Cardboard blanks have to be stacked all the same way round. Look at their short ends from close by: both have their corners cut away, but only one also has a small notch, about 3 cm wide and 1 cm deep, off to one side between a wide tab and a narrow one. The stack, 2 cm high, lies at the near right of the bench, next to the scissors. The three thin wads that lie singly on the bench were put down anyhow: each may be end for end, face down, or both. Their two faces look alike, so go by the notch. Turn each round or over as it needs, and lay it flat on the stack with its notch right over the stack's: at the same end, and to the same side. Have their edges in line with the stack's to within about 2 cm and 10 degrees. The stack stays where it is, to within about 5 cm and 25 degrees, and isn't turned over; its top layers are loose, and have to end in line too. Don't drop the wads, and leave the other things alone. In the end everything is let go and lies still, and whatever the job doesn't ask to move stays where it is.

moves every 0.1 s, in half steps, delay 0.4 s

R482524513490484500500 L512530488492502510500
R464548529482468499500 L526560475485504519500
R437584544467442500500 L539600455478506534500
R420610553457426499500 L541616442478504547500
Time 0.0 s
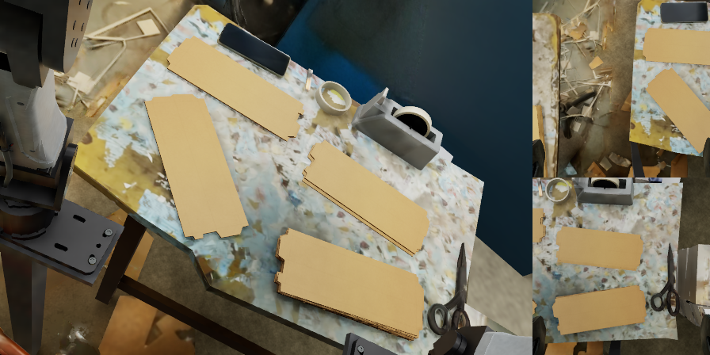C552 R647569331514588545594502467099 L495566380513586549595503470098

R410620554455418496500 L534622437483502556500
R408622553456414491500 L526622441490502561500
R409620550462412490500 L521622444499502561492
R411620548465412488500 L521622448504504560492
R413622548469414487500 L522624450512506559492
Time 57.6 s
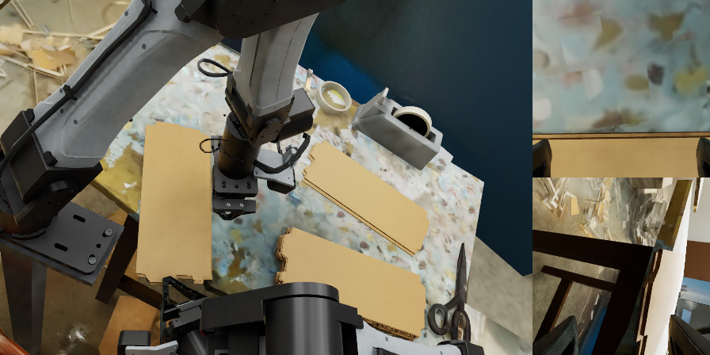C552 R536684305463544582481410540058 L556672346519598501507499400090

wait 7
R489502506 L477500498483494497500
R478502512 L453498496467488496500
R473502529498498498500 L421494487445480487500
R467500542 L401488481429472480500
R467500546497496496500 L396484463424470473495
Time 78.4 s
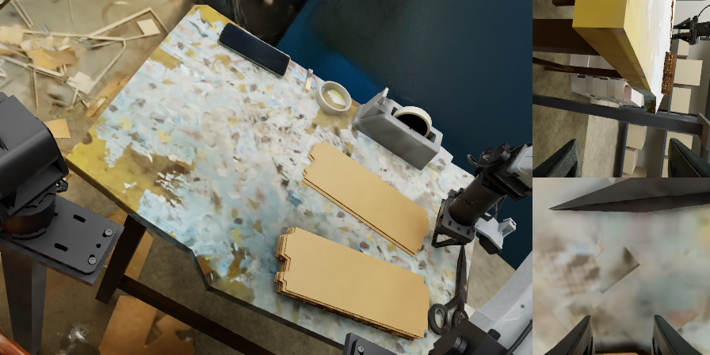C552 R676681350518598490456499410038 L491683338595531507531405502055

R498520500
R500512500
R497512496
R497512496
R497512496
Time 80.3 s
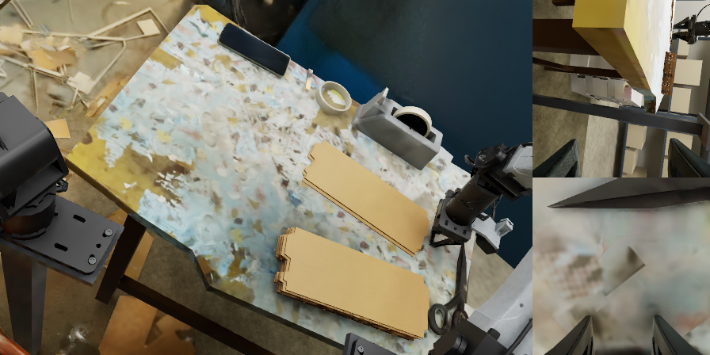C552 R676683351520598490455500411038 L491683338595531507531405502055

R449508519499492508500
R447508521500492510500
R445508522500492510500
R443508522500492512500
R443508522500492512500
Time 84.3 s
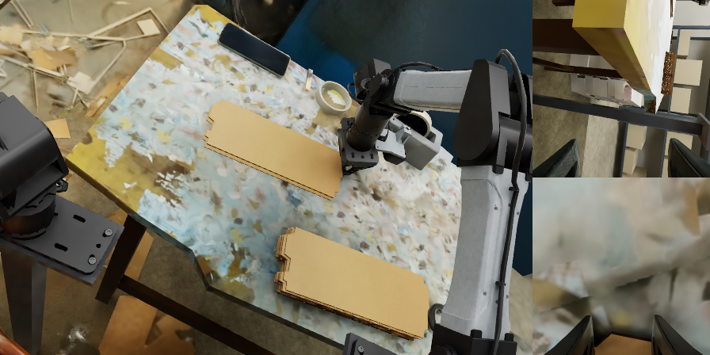C552 R624683384525597502504501400039 L491683338595531507531405502055

R440508492493488509500
R442506492493488507500
R442506492493488507500
R442508492491488508500
R441508490491488508500
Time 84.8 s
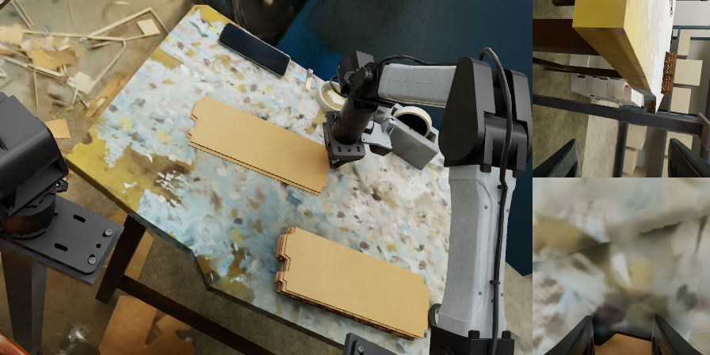C552 R615683386524597504511502401039 L491683338595531507531405502055

R443508488491486508500
R443508486491486508500
R443506486491486508500
R443508486491486508500
R442506484491486506500
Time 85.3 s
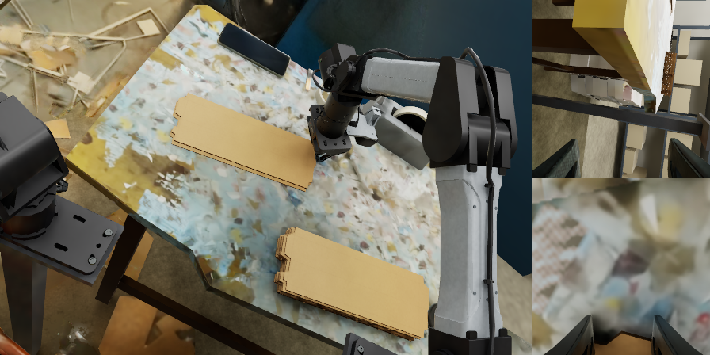C552 R607683388524597506518502402039 L491683338595531507531405502055

R442506484493486505500
R442506484491486506500
R442508484491486506500
R445506485491486506500
R446506483493486507500
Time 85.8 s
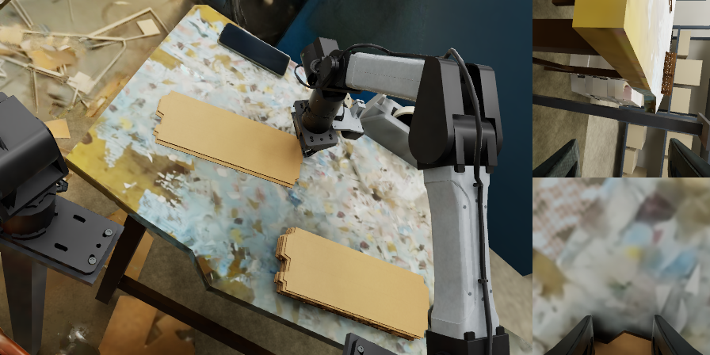C552 R599683389523597507525502403039 L491683338595531507531405502055

R446506481493486507500
R444506481493486507500
R442508482491486508500
R442506482493486505500
R442506482491486506500
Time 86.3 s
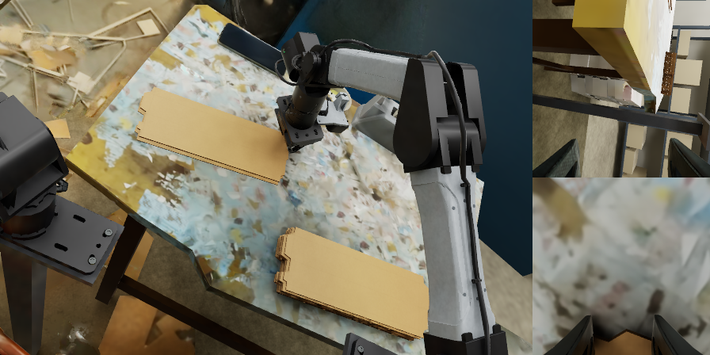C552 R591683389523597509532501405039 L491683338595531507531405502055

R458506479491490506500
R462506480491490506500
R466506478491490506500
R464506478493490505500
R468506479493492505500
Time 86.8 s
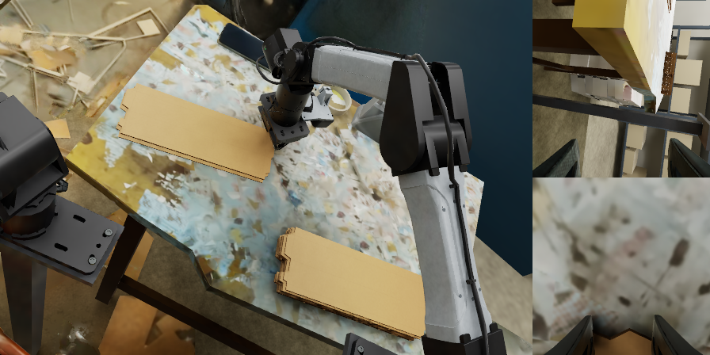C552 R582683389522597511538501408039 L491683338595531507531405502055

R468506479492492503500
R470506481492492503500
R468506481490492504500
R468506481493490505500
R470506481493492505500
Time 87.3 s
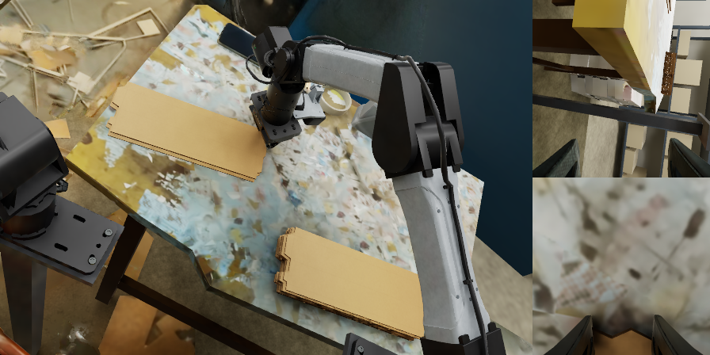C552 R578683388521597511542501409039 L491683338595531507531405502055

R476508480493494505500
R480506481493494505500
R482506481493494505500
R482506481491494506500
R482508481493496505500
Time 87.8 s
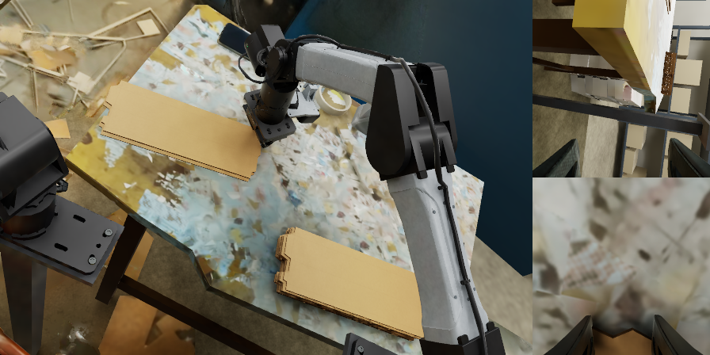C552 R575683388522597512544501410039 L491683338595531507531405502055

R482506481493496505500
R485506482493496505500
R485506482493498505500
R487506484493498505500
R487506484493498505500
R487506484493498505500
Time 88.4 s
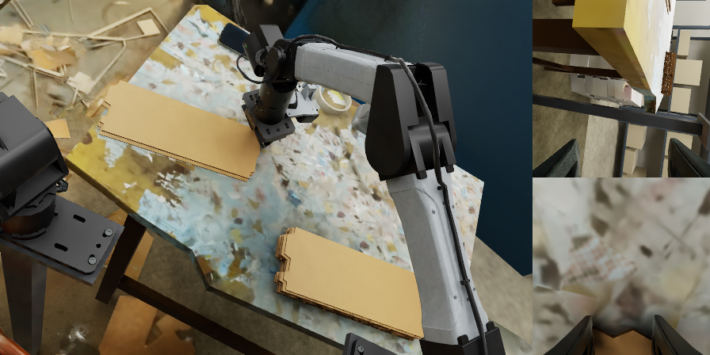C552 R575683388521597512545501411039 L491683338595531507531405502055

R489506484492498503500
R491506485494500503500
R491506485494500503500
R496506487
R496506489
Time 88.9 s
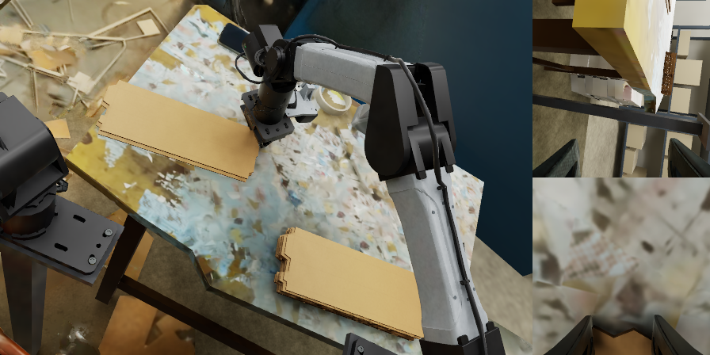C552 R574683388521597511546501411039 L491683338595531507531405502055

R498506488
R498506488
R498506488
R498506488
R498506488
R498506488
R498506488
R498506488
R485506486494498503500
R471506485494494503500
R460506483494490501500
R459506485498490498500
R463506486498490498500
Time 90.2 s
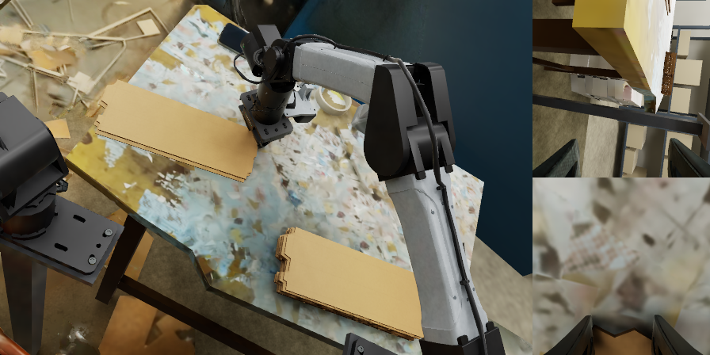C552 R573683387520597511546500411039 L491683338595531507531405502055

R470506489500492498500
R474506492500492498500
R476506492499492496500
R479504496499492496500
R483502497499494496500
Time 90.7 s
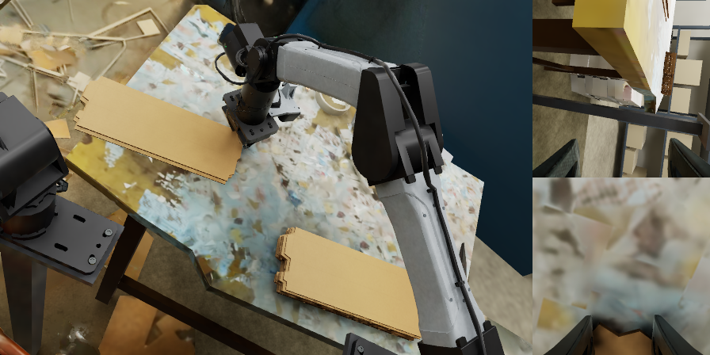C552 R564683384517598510552500415039 L491683338595531507531405502055

R498494500499496496500
R509488505
R522470510
R527452514501500494500
R531434517503500493500
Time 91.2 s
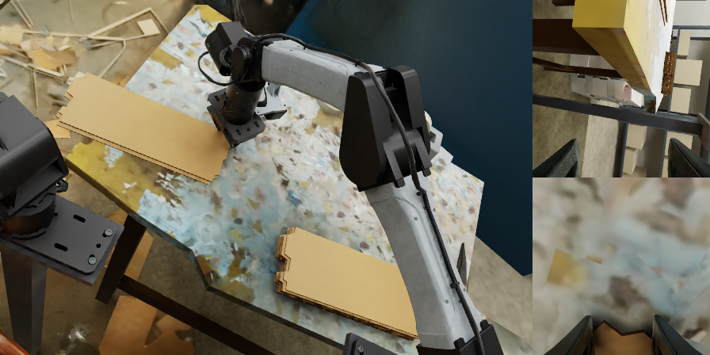C552 R558683383516598511557500418039 L491683338595531507531405502055

R536418518503500493500
R536418522505500493500
R533420527507500493500
R528422534511502494500
R527424538513502494500
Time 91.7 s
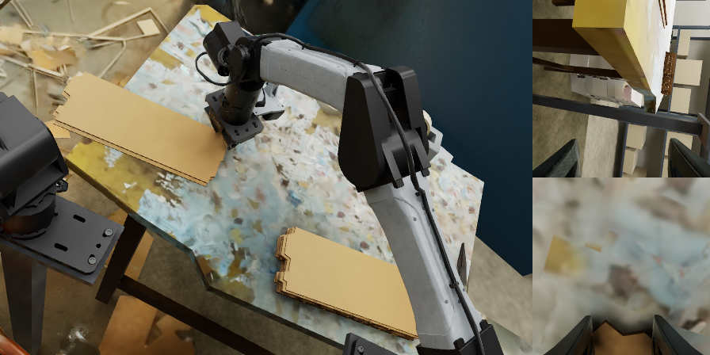C552 R557683381514599508558499418039 L491683338595531507531405502055

R527424540515502493500
R526424542515502493500
R524428543517502495500
R517442538515502495500
R509464527513502496500
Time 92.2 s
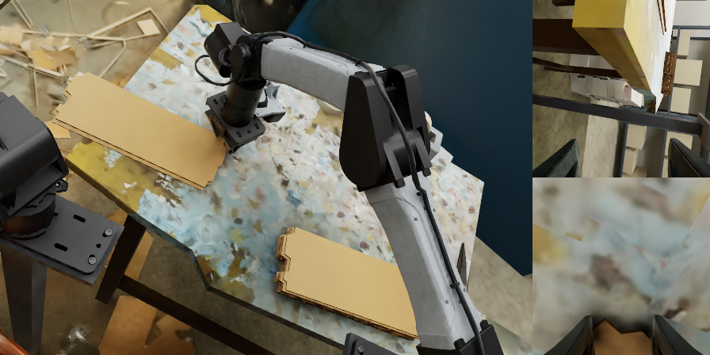C552 R557682379514599504559494419039 L491683338595531507531405502055

R502490510506500497500
R500508500
R500512498
R497512496
R497512496
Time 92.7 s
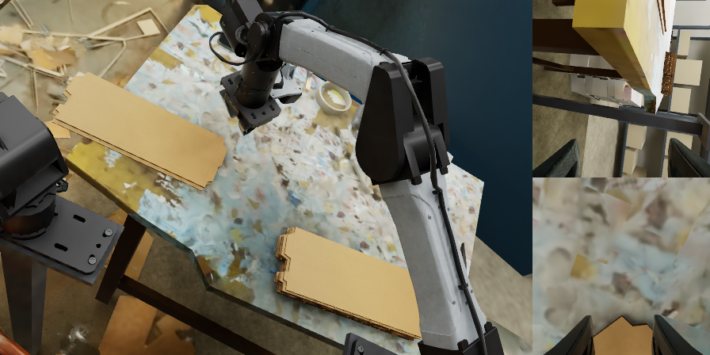C552 R561671384516598511558499418039 L491683338595531507531405502055

R497510496
R500510498
R500510498
R500510498
R500510498
R500510498
R514492502498504502500 L495492519497494509500
R530472507498508502500 L492486538495488517500
R555440511499514504500 L474478574493476528500
R578408517501522508500 L454480610495468539500
R591374519504524511500 L431492638497462541500
R589350523509526515500 L421502650496458537500
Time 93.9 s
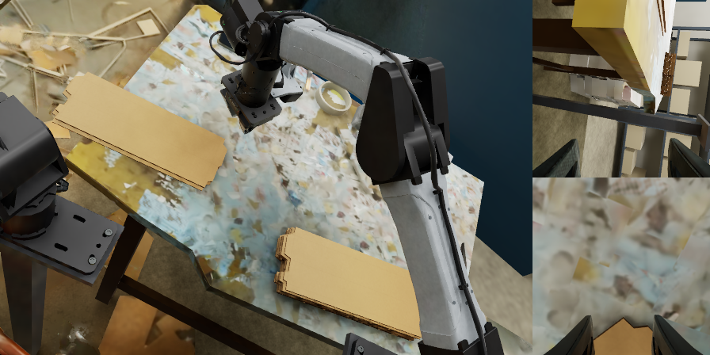C552 R561671385517598511557500418039 L491682338595531508531405504055

R581346522513522516500 L426506657499458529505
R579360513511520514500 L431506660504460522505
R567390498508516513500 L456508664506466513505
R556412492504514511500 L474512667509470507500
R530442487501508508500 L497518645510478500500
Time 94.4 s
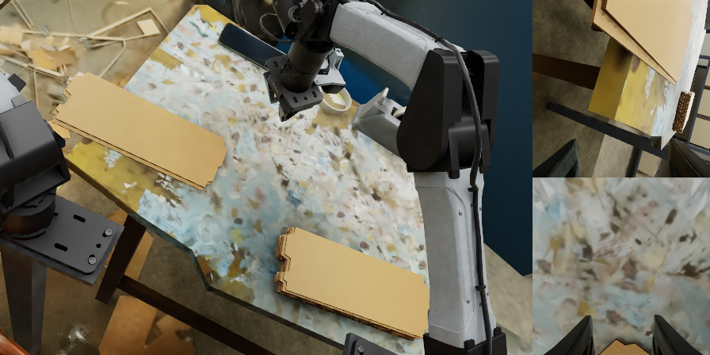C552 R577657390514598511545503411039 L484679356584551518549414515056

R510460488501504506500 L514524615507482495500
R496470489 L511520573505484493500
R492472487 L504512544505488495500
R492472489 L494500534510490498500
R492472489 L491498530512494500500
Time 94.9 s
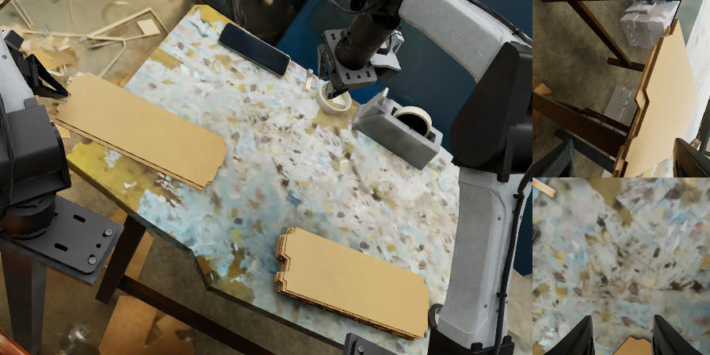C552 R591642393511598515534511407039 L480682381577557528553418522061

R493472493 L490498526512496500500
R493478497 L492498524512496500500
R496490499 L494498521511498502500
L495500515508498501500
R502508498 L495500509
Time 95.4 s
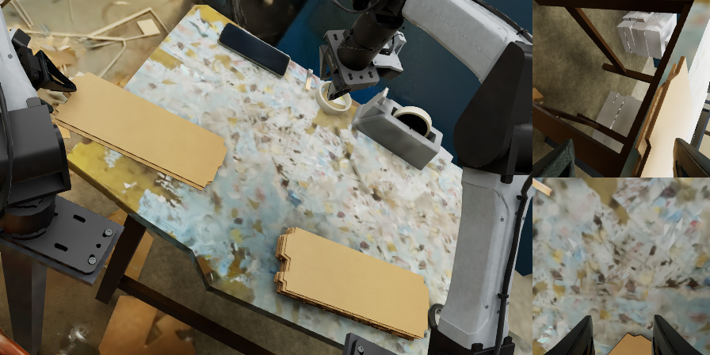C552 R591640392510598515534510407039 L482684385578556530549417526061

R502508498 L497500505
R502508500
R502506500
R500506500
R500506500
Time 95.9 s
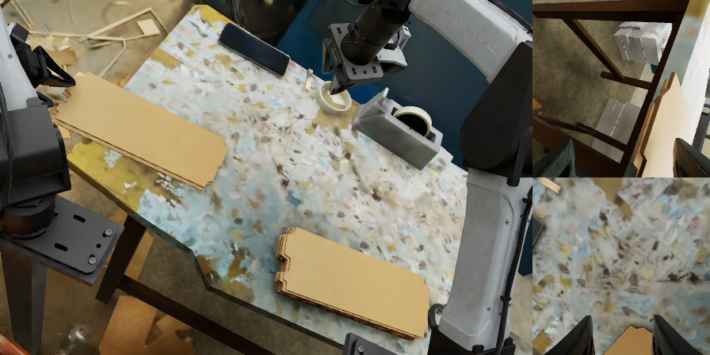C552 R590637392508598516534512407039 L481684388577554534549416523061

R500504500
R500506500
R502506500
R500504500 L511502504
R500504502 L520502511498500502500
R500504502 L536502518
L550502522
L553498525
L544492531
L523488528506496501500
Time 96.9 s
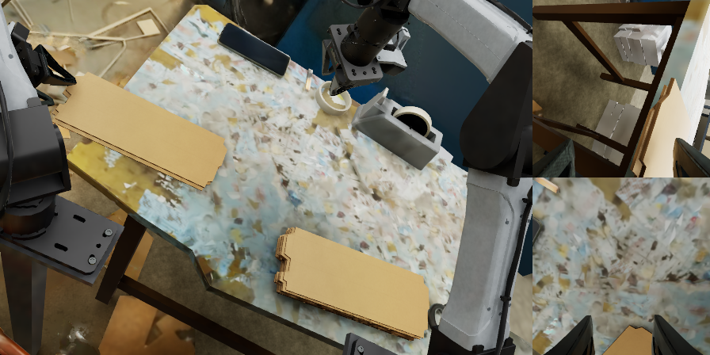C552 R590637392509598516534512407039 L483685389577554534549416524061

L504484526506496501500
L489484520509496503491
L484484513507498503491
L482484511507498503475
L477482508507498503480
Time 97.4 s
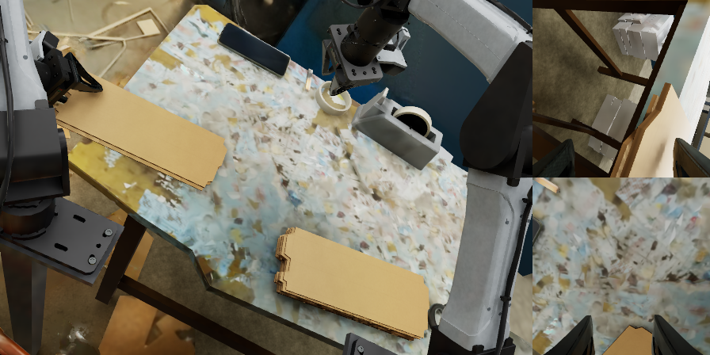C552 R590637392509598516534512407039 L493686390578555530549417525061

L477476510507500503468
L473482509506500511478
R500496502 L473480509502500514475
L470488505500500522485
L470488503498500525493
